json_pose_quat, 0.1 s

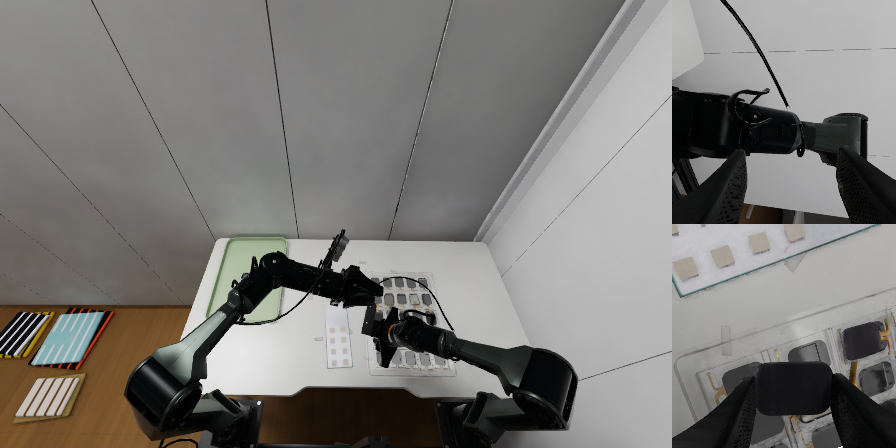R 208 -93 113, 25 20 -95, 94 -26 19, 42. L 193 -37 428, -12 -96 -24, -5 -23 97, 47. Camera -78 52 977, 65 0 -76, 1 -100 1
{"right": {"position": [0.208, -0.093, 0.113], "rotation": [0.003, -0.778, -0.606, -0.162], "gripper": 0.042}, "left": {"position": [0.193, -0.037, 0.428], "rotation": [0.617, 0.784, -0.057, -0.031], "gripper": 0.047}}

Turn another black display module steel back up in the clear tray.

{"right": {"position": [0.223, -0.087, 0.142], "rotation": [0.018, -0.789, -0.568, -0.232], "gripper": 0.031}, "left": {"position": [0.172, -0.039, 0.427], "rotation": [0.618, 0.782, -0.046, -0.067], "gripper": 0.046}}
